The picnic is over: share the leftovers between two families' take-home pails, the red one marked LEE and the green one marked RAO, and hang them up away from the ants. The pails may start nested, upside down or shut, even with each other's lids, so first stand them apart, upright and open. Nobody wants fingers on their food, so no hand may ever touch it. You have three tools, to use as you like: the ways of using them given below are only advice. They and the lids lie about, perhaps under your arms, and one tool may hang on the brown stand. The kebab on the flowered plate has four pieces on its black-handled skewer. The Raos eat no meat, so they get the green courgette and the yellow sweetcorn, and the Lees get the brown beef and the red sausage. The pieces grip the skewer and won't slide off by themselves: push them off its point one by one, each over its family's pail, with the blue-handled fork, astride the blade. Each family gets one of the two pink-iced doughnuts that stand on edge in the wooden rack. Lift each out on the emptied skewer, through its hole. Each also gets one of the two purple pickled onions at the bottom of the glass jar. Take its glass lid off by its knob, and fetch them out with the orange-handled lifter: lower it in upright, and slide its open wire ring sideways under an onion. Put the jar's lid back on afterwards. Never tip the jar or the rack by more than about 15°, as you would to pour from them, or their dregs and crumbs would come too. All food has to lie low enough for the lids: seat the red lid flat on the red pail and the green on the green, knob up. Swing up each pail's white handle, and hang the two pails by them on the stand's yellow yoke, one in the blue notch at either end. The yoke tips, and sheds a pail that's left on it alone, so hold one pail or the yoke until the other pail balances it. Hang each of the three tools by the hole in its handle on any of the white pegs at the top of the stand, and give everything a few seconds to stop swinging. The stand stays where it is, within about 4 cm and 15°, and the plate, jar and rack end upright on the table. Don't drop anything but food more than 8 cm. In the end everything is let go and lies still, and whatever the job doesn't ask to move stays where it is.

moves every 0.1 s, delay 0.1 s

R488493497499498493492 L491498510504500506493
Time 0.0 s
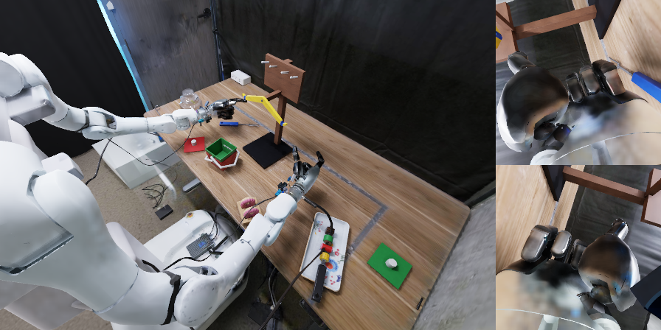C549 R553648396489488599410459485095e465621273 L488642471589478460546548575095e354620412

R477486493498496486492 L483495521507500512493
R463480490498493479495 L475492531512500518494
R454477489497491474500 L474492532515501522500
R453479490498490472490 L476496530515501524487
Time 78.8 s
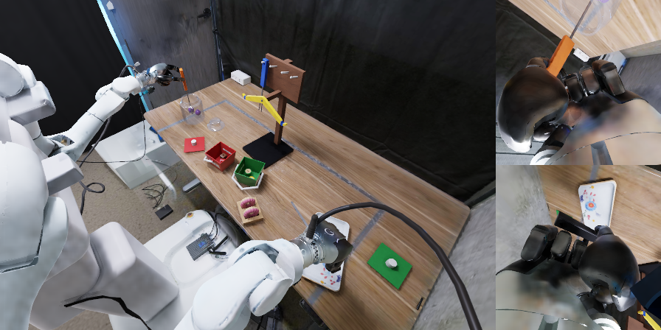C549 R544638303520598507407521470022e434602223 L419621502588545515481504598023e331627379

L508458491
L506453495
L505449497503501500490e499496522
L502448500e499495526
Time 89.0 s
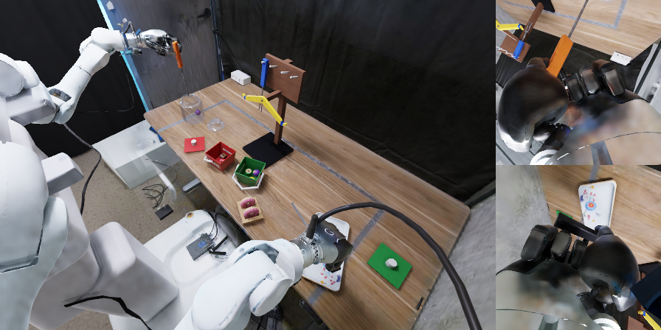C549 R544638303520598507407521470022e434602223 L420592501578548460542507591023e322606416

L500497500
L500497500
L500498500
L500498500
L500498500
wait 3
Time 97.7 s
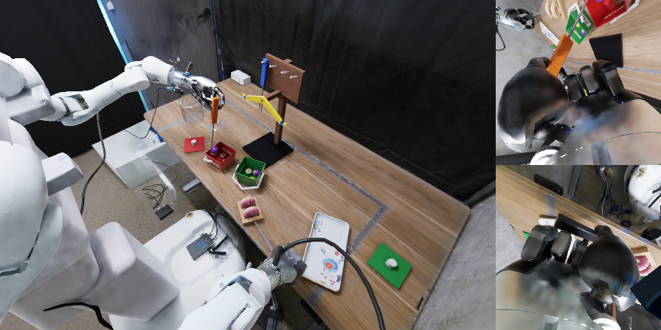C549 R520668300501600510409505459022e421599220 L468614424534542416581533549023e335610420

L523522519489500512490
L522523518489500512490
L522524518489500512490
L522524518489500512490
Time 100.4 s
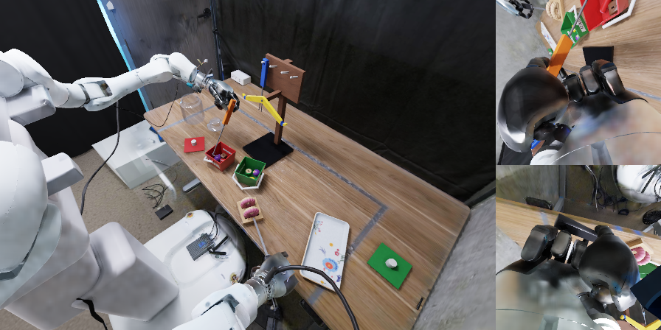C549 R514668298496597524404502473022e409599222 L479621434527534410572554543023e350603431

L466461469515501483490
L462472486512501487490e450491484
L458483503509500490490e456489485
L454497527505499496490
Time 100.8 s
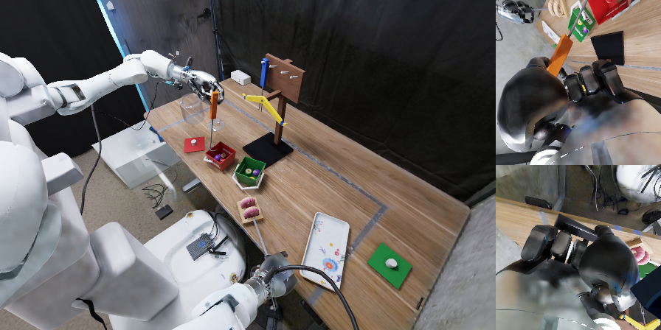C549 R514668298496597524404502473022e409599222 L465608425535544417582529549023e330602425

L451505539
L455508544
L459508540
L471505528
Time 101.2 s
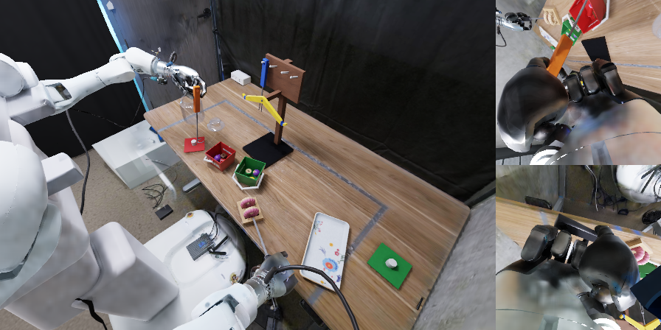C549 R514668298496597524404502473022e409599222 L446609439535545418583526550023e320599421

L481503520
L488501510
L492500508
L496499503
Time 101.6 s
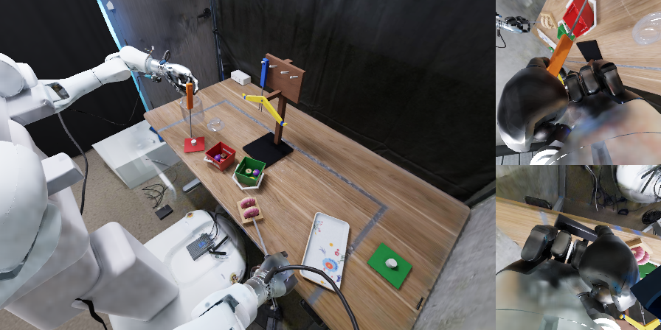C549 R514668298496597524404502473022e409599222 L439611446536545419582526551023e319599420

L498499501
hold
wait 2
R498501506
R496502512502500500490
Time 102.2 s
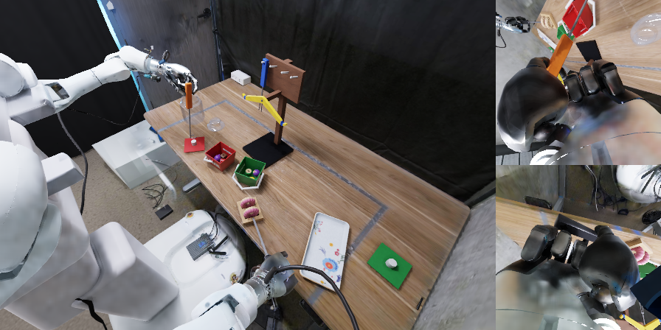C549 R514668298496597524404502473022e409599222 L438611447536545419582526551023e318598420

R494502517
R494502518
R495502519
R495502519
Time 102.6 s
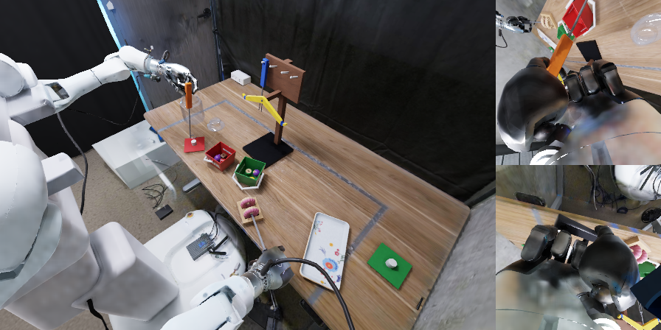C549 R512669303496597525404503473022e409600223 L438611447536545418582526551023e318598420

R495501517
R495499515502500500490
R497490509508500502490
R499482503513500504490
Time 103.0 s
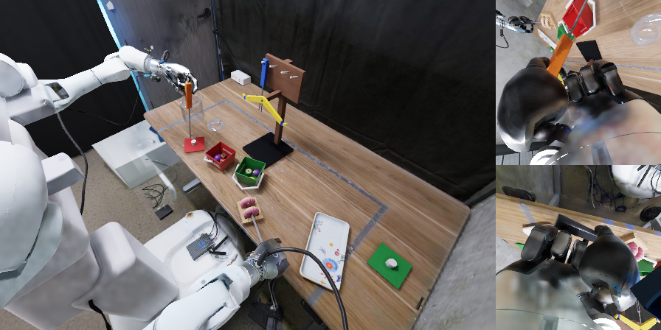C549 R510668310494595531404503473022e409602225 L438611447536545418582526551023e318598420

R503474496512500503490
R503471494510501503490
R503481497506501501490
R502494498
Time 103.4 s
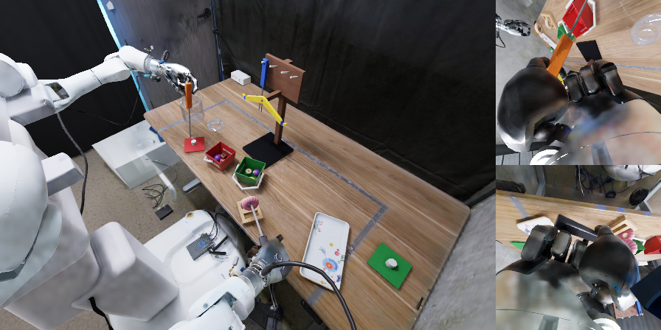C549 R510659309491590544404503473022e408600223 L438611447536545418582526551023e318598420

hold
hold
hold
hold
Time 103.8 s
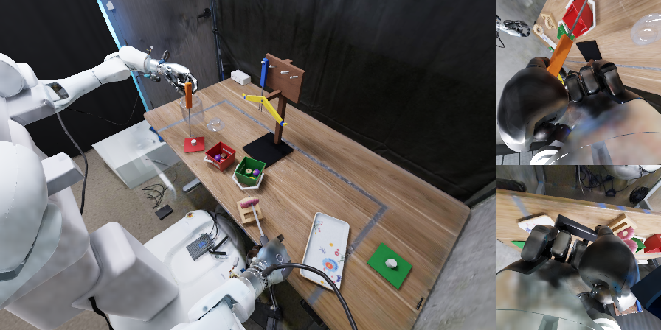C549 R510659309491589544404503474022e408600223 L438611447536545418582526551023e318598420

hold
hold
hold
hold
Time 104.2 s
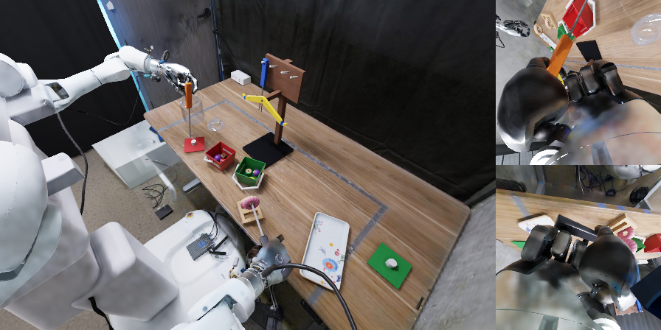C549 R510658309491589544404503474022e408600223 L438611447536545418582526551023e318598420

hold
hold
hold
hold
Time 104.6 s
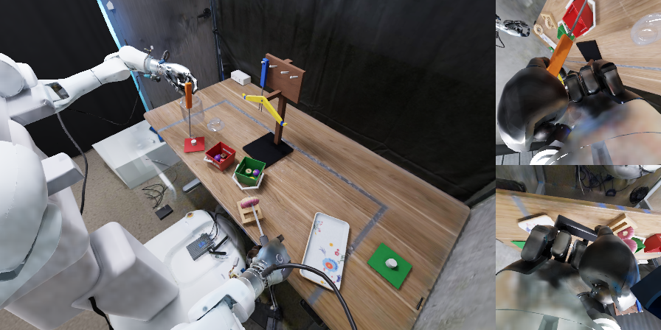C549 R510658309491589544404503474022e408600223 L438611447536545418582526551023e318598420

hold
hold
hold
hold
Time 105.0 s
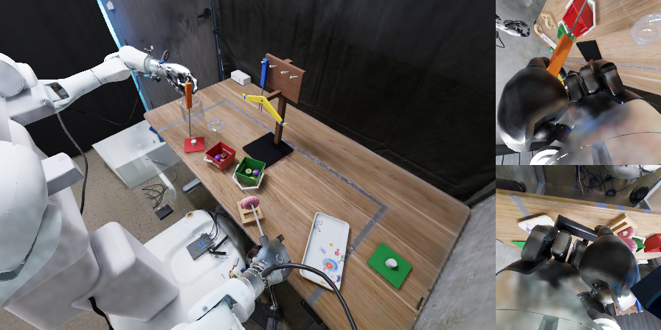C549 R510658309491589544404503474022e408600223 L438611447536545418582526551023e318598420

hold
hold
hold
hold
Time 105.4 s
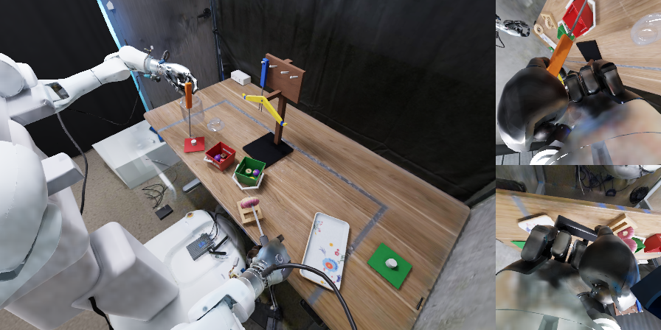C549 R510658309491589544404503474022e408600223 L438611447536545418582526551023e318598420

hold
hold
hold
hold
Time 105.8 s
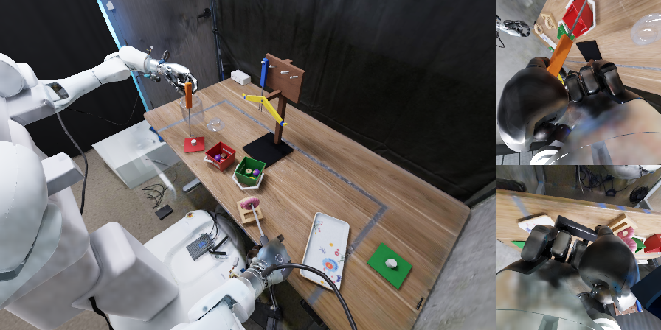C549 R510658309491589544404503474022e408600223 L438611447536545418582526551023e318598420

hold
hold
hold
hold
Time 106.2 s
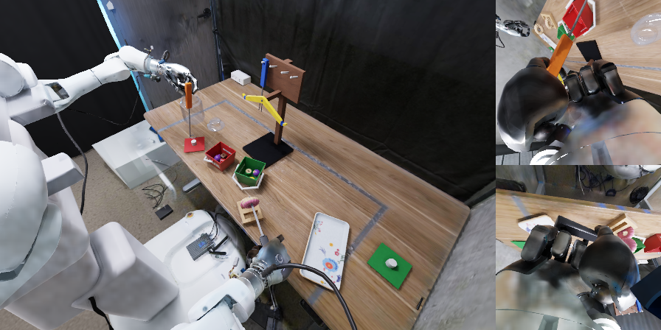C549 R510658309491589544404503474022e408600223 L438611447536545418582526551023e318598420

hold
hold
hold
hold
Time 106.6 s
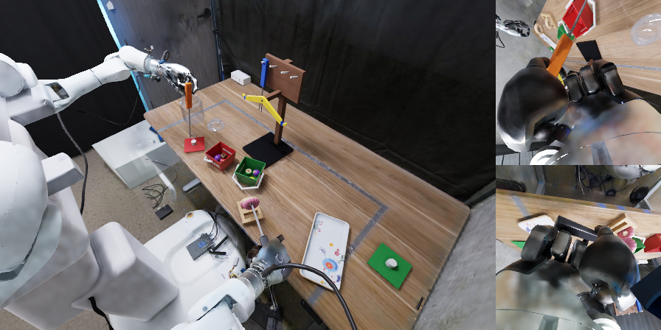C549 R510658309491589544404503474022e408600223 L438611447536545418582526551023e318598420

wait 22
R499493514501496498490
R498485527501493496490
R496479544502489494490
R495478552503488493490
R495481556504487492490
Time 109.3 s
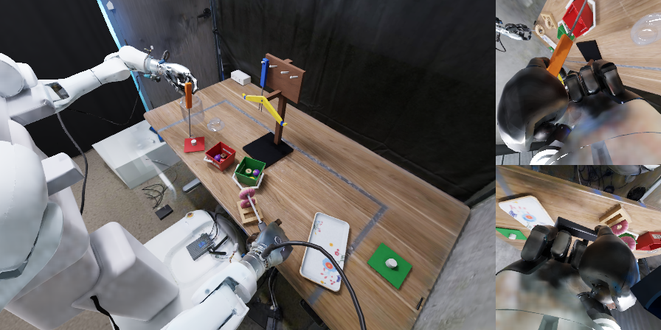C549 R510653321492589545407510464022e414602224 L438611447536545418582526551023e318598420

R495483557504486492490
R495487558503486492490
R495490558503486491490
R494494558504486492490
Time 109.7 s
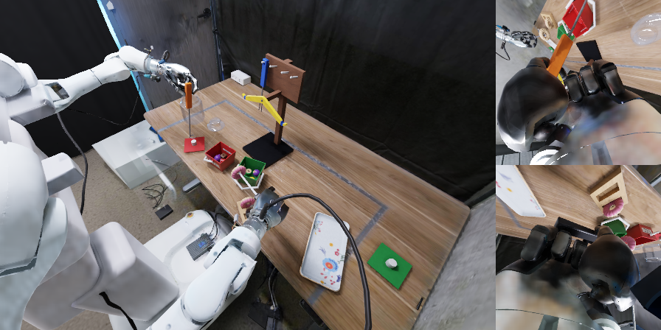C549 R508646343494588547418522448022e427608228 L438611447536545418582526551023e318598420

R494496558504486492490
R495500558503486492490
R494502559503486492490
R494506558503486492490
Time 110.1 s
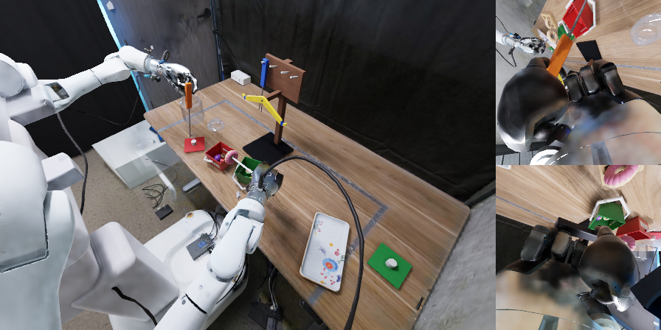C549 R507645366495586550433534434022e443613237 L438611447536545418582526551023e318598420

R494509556503486492490
R494512549499488488490
R494512544495489485490
R492505528492493484490
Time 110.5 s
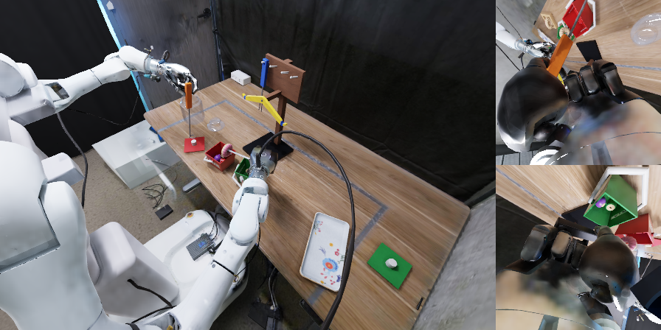C549 R505649387499587550452544424022e456617249 L438611447536545418582526551023e318598420

R493500512490498484490
R491495506490500484490
R488493508490499484490
R487490509491499486490
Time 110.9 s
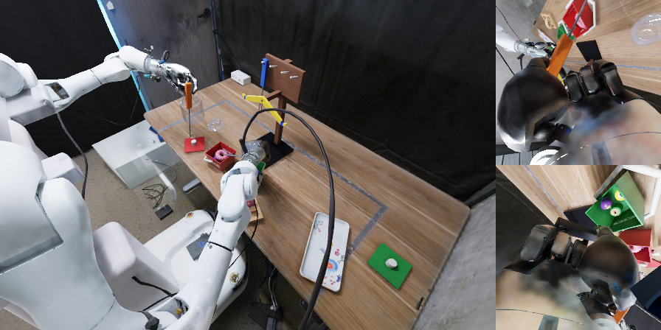C549 R503650392519591537464541416022e460618254 L438611447536545418582526551023e318598420

R486489509492499488490
R486489509494499490490
R486488510495499491490
R486487509495500492490
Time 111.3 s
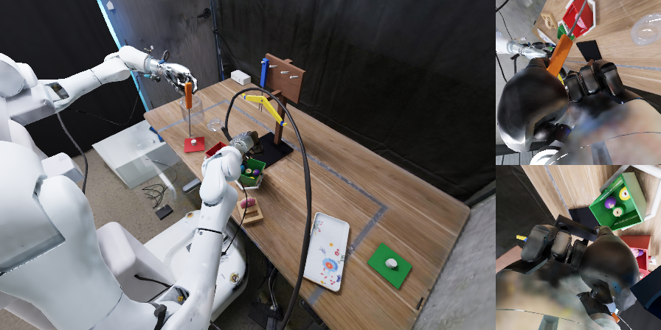C549 R498646395536590525472536411022e462619260 L438611447536545418582526551023e318598420

R486486510495500492490
R486487510495499492490
R487487509495499492490
R489485508496499493490
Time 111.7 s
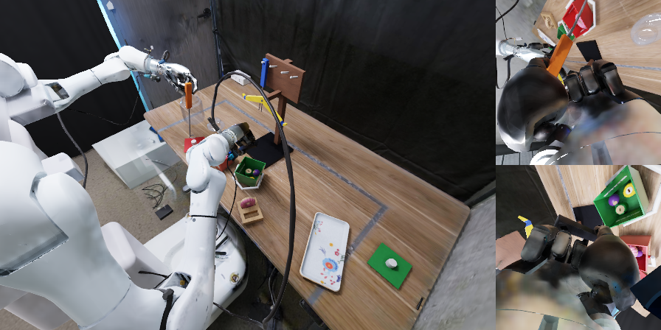C549 R495641398545587519475533409022e464621266 L438611447536545418582526551023e318598420

R490483507496499493490
R495479504497499495490
R498476502499499497490
R505475498501500500490
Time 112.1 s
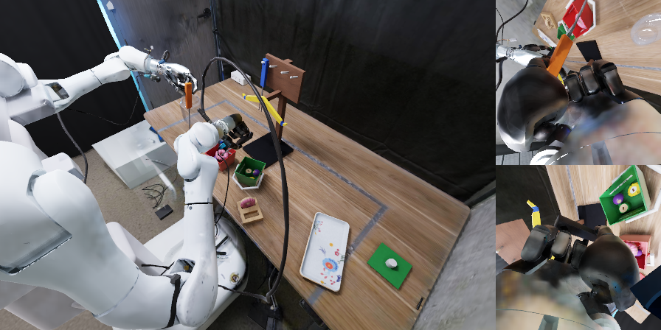C549 R492635400551585515478529407022e466621272 L438611447536545418582526551023e318598420

R509476495502500502490
R511481495502501502490
R510486496
R505493498
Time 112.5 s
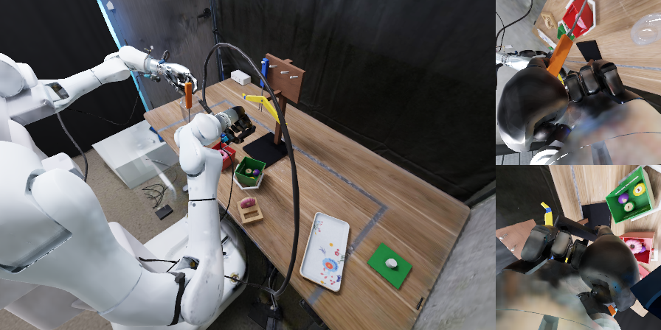C549 R494627398549586516478530407022e469619273 L438611447536545418582526551023e318598420

R503497499
hold
hold
R512496489502502504490
R523494478503503507490
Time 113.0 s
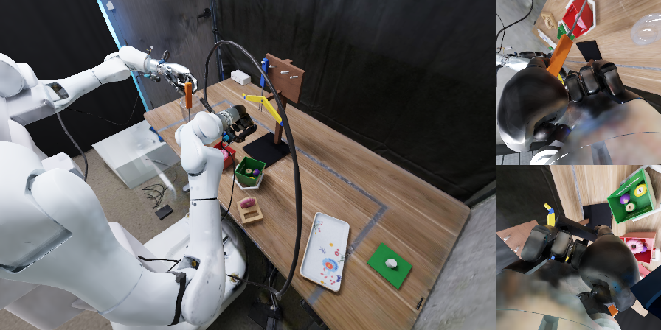C549 R495626397546587517477531408022e470618270 L438611447536545418582526551023e318598420

R539492463504506511490
R545491455505508514490
R549494446505511515490
R545498442506512516490
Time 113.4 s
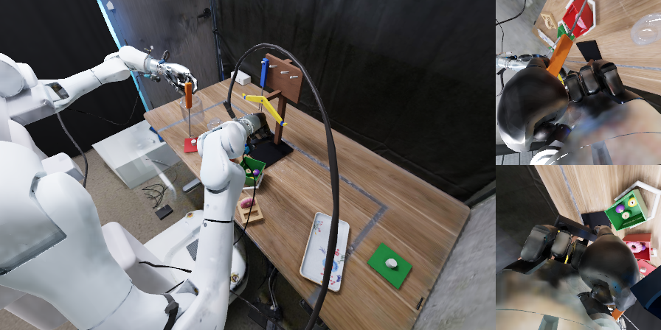C549 R507623383533592520466531411022e469614258 L438611447536545418582526551023e318598420

R539506438506514517490
R535511436505515517490
R527517435504516517490
R522519434504517516490
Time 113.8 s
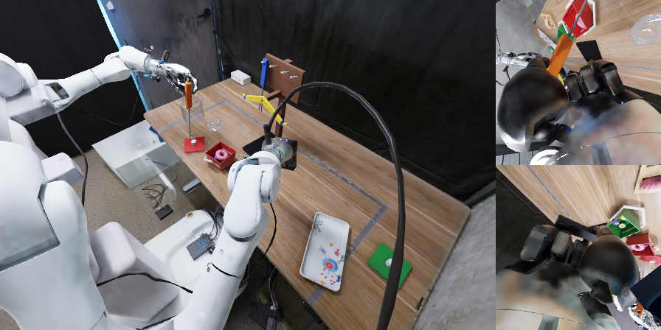C549 R522626356511596525440526424022e457612242 L438611447536545418582526551023e318598420

R513525435503518515490
R507529435503519513490
R499532438502519512490
R494534440501519511490
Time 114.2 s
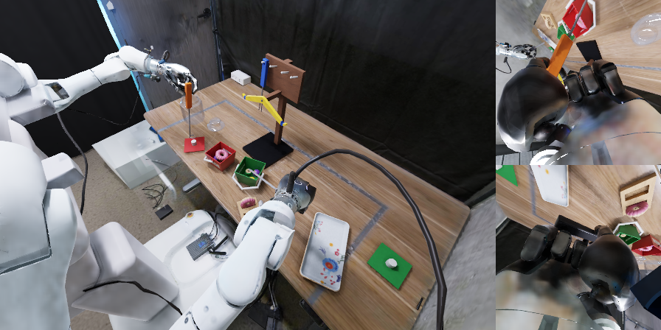C549 R525635334500596528421517441022e440612235 L438611447536545418582526551023e318598420

R486537445499518509490
R481540448498517507490
R477537458498514505490
R476534465498511504490
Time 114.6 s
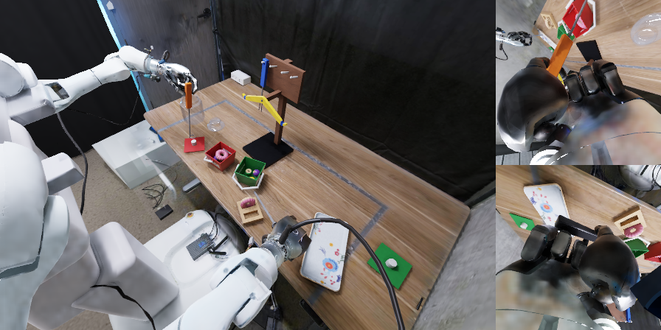C549 R519650313496596528408508462022e418611232 L438611447536545418582526551023e318598420

R479532481499508503490
R482534492499506503490e473500510
R487527503500503502490
R492521509
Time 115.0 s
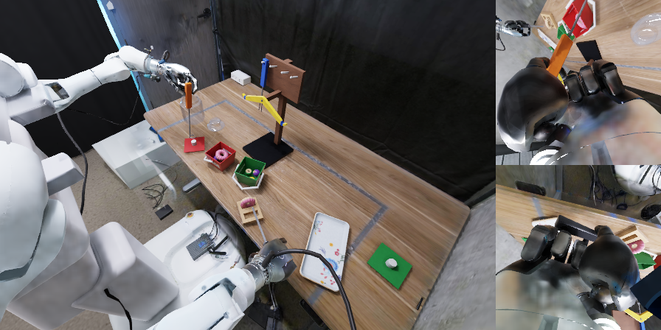C549 R513662305496596527404504473022e404609233 L438611447536545418582526551023e318598420

R496514509
R497510507
R499505504
R499502502
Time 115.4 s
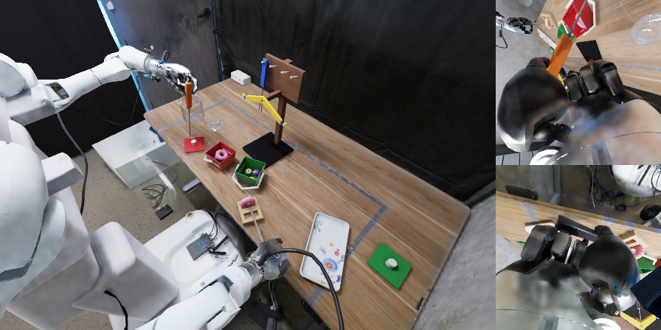C549 R511668308496596527404503473022e403610235 L438611447536545418582526551023e318598420

hold
hold
R498503507501499500490
R496504514
R495504517
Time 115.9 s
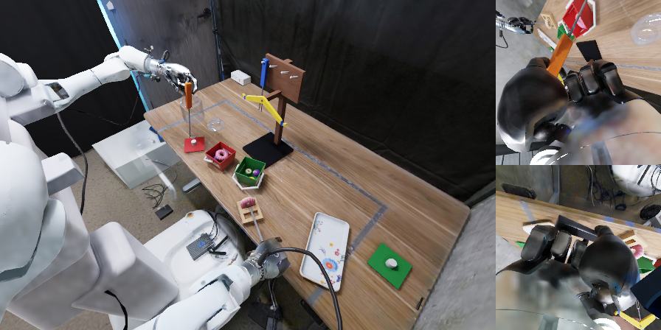C549 R511668309496596527404504473022e403611236 L438611447536545418582526551023e318598420

R495502518
R494502519
R494502519
R494501518502500501490
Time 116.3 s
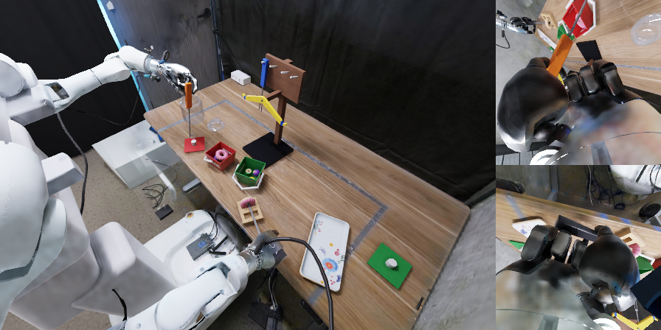C549 R508670317496596528404504473022e403613239 L438611447536545418582526551023e318598420

R495500517
R497491510507500502490
R499482504513499504490
R503474496513500504490
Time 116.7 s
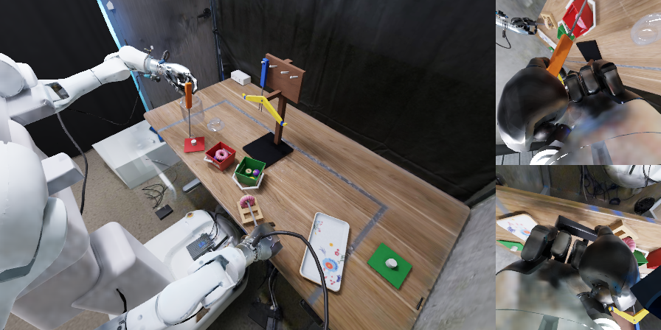C549 R507666323492592539404503472022e402614240 L438611447536545418582526551023e318598420

R503470493511501503490
R502480496506501501490
R501494497
hold
